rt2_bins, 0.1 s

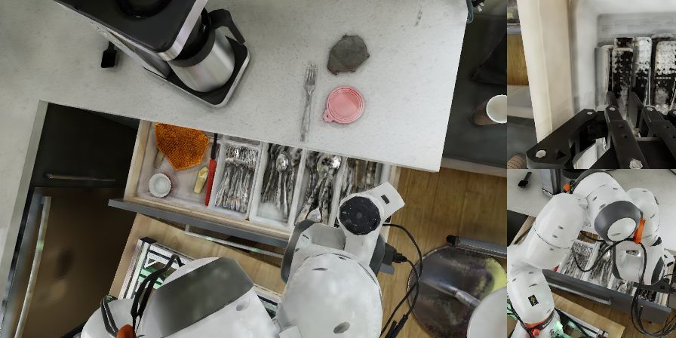R 388 -339 -140, 4 -23 -97, -11 97 -23, 17. Camera 384 -153 753, 1 18 -98, 33 -93 -16

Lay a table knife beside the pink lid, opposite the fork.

0 128 128 128 128 129 128 254
